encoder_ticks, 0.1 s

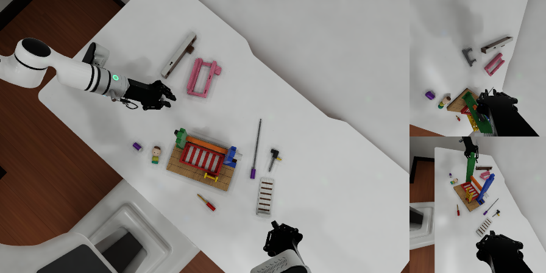R joints 51 52 -4 97 32 2 -160, 342 -229 165, 33 37 -87, 94 -21 27, 0. L joints -34 -72 -15 -71 -9 -17 -3, 393 189 117, 44 -54 -71, 83 -6 56, 22. Camera 319 -14 843, 9 9 -99, 68 -73 0
2631,2645,2003,3154,2411,2076,231,0,1660,1226,1876,1245,1950,1858,2012,22

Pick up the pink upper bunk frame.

2631,2645,2003,3154,2411,2076,231,0,1608,1229,1907,1210,1978,1953,2028,22
